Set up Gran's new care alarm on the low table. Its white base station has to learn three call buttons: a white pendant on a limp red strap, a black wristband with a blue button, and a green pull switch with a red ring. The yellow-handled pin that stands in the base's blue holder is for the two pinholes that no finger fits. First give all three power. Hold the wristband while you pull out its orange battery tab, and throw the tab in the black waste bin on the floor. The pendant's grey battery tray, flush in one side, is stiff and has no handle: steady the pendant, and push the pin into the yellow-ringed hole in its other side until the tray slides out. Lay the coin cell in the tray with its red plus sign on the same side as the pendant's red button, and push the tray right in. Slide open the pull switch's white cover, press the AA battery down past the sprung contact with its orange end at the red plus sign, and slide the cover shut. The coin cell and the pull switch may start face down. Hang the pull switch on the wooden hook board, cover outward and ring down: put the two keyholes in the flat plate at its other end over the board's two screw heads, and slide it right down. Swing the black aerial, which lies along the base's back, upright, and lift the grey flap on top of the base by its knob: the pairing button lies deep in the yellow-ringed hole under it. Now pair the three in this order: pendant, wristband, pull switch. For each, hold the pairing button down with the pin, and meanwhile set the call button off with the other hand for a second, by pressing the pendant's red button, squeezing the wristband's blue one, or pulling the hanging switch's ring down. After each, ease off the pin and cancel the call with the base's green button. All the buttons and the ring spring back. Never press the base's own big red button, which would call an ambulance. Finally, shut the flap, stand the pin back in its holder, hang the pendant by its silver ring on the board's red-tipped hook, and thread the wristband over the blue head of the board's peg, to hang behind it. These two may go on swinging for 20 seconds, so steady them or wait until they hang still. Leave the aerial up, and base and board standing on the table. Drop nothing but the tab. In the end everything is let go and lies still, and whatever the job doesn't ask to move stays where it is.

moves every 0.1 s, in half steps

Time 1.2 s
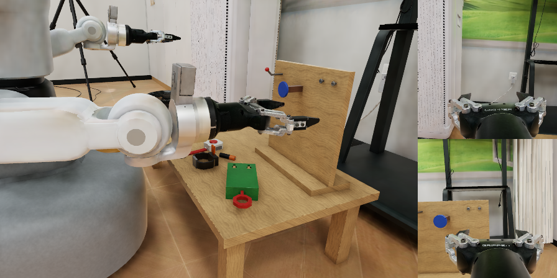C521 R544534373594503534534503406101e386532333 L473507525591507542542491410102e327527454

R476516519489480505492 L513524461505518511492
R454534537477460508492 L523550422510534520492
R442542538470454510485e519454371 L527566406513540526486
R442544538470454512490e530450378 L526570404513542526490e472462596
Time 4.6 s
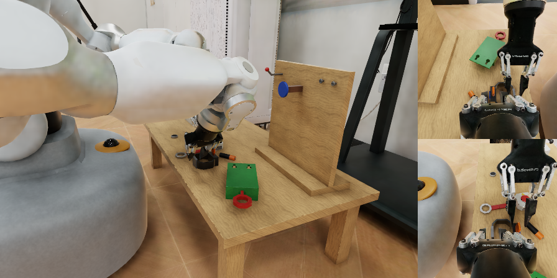C521 R490580415475578558592501539027e452510306 L504575420526582448409501458027e408510502

R501522502500500500494 L503518489502500501494
R498520501500500500494 L504516491502500501494e511496495
R499510502500500500475 L502508493500500500475
R498504501500500500478 L502502499500502500477
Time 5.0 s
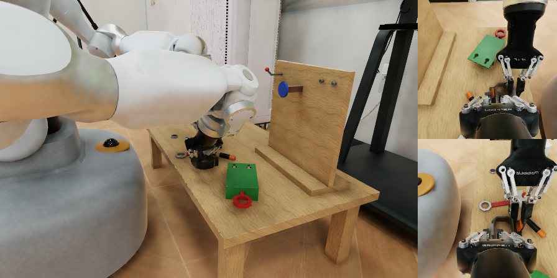C521 R490583415475578558592501539009e452511306 L505577418525582449409501458009e409511501

R499502502500500500488 L502498499500502500487
L500500500500500500495
L500500500500500500495
L499498498500500500495
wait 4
L500490500501500496495
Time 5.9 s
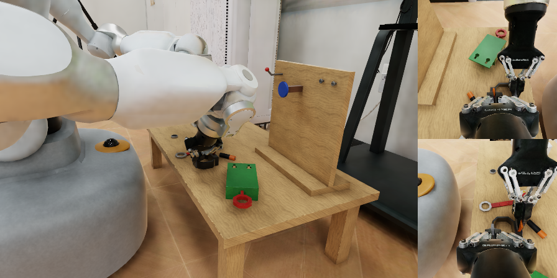C521 R490583415475578558592501539006e452511306 L505577419525582449409502458005e409510501

L500482500502500493495
L499474498
L499474498
L499462498
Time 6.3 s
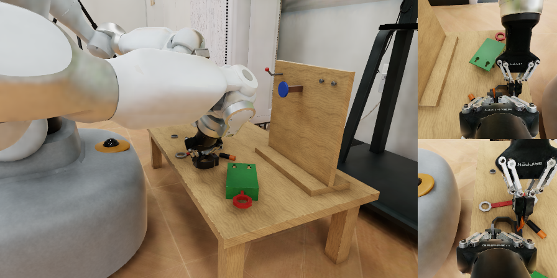C521 R490583415475578558592501539006e452511307 L504572418527582449409504458005e409508503

L502450499
L506468509
L505494517509502496495
L497506505
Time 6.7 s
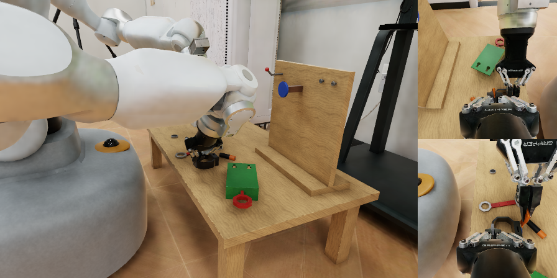C521 R490583415475578558592501539006e452511307 L505567418528582449409505458005e413498510

hold
L503500503
L503500503
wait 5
R499500498500500500514 L485496543501496502495
R499500498500500500508 L471492586503492503495
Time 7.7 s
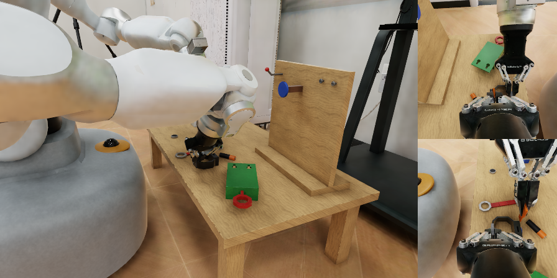C521 R491583415475578558592501539010e452511306 L503567424528582451410504457005e410497513

R499500498501500502519 L465488611505490505495e445454566
R499496502502500501513 L464486605505492505495e446452560
R499466502502500499509 L463486603505492503495
R499436502 L462488605505490503495
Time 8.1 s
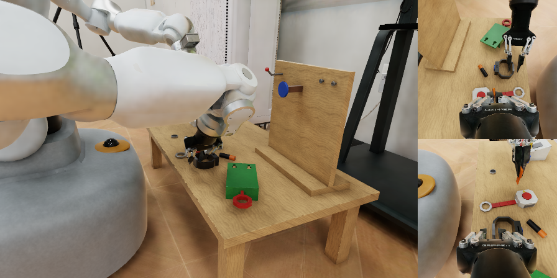C521 R490580415475578557592502538025e453511307 L496565446529585456413504450005e399488524

R519426518499494498508 L461486601503490505495
R538432535497492497508 L465484602503490503495
R562464568494486493524 L466484604503490503495e443450536
R569496587490478492520e600488612 L464486605503490505495e445448533
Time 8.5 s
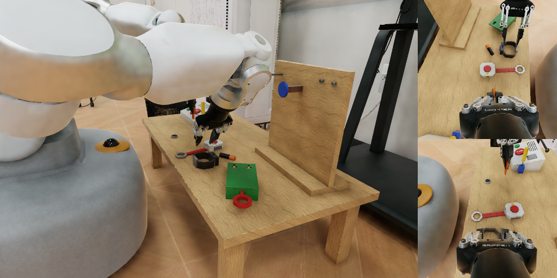C521 R496571421473580554590501543037e460510312 L489563465529587459417502445005e387481531

R572510599490476494532e605474631 L464488607505492505495
R579512595488476493523 L464488605505492503495
R552508555490486494514 L463490609505490505495
R520498522 L463490609505488505495
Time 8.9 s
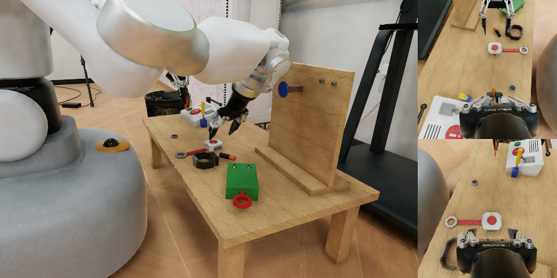C521 R509573439470585544582500557070e477505337 L480560489529589465421501439005e375473536

R505502497e514478492 L465488609505490505495
R501502498e515476488 L465488609505490505495
R505500495 L467488610505488503495
R501498498 L465490611505488503495
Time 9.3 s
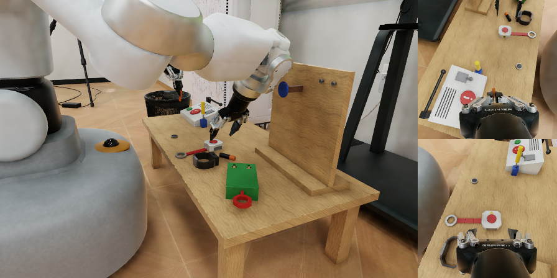C521 R509573438470585543582501557070e479502336 L473558510529591470425501434005e367467538

L463492611505490505495
Re514478490 L465490611505490505495
Re516474490 L463490611505488505495
R505500495 L464488613505488505495
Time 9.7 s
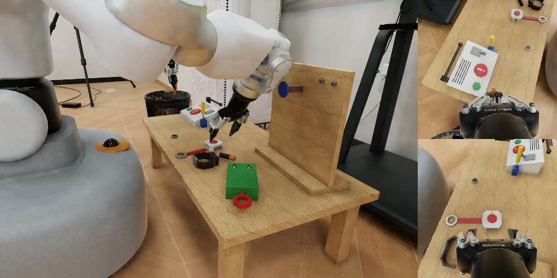C521 R509573438470585543582501557070e480500335 L466556532528593475430502429005e361463538

L463490611505490505495
L463492611507488504495
L462498614515488502495
Re513480493 L464504613521488501495
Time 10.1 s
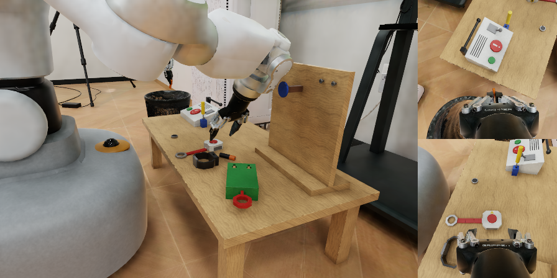C521 R509573438469585543583501556070e481499335 L459554554527595485435506424005e357461538

Re513478493 L463508609525488502495
R501502496 L462510607527488501495
L466508592523490500495
L469508579521492501495
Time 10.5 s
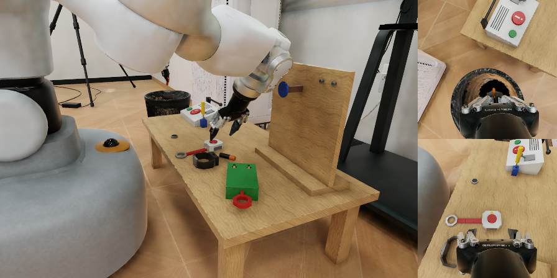C521 R509573438470585543582501557070e482497334 L452555575528596504441521422005e353460537

L480508542511496501514e491510496
Re507488496 L490506511e496512499
Re507488496 L499504498
L501502496500500500493
